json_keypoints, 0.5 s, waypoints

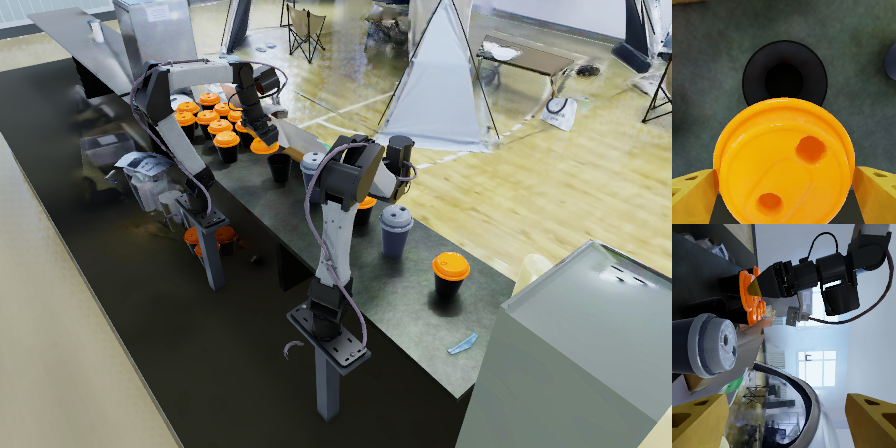R 300 -21 228, -16 99 0, 2 1 100, 64. L 243 300 162, 23 -1 -97, -3 -100 1, 77. Camera -426 -849 852, 51 60 -62, 77 -64 0
{"right": {"points": [320.0, -139.8, 228.6, 299.4, -21.6, 186.7, 301.5, -21.2, 270.3]}, "left": {"points": [215.4, 301.4, 278.7, 241.0, 251.6, 162.1, 244.3, 348.2, 161.6]}}

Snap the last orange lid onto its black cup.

{"right": {"points": [319.9, -139.8, 228.6, 299.3, -21.7, 186.1, 301.4, -21.1, 270.5]}, "left": {"points": [246.8, 298.8, 270.9, 275.0, 250.5, 154.7, 278.0, 344.9, 154.6]}}
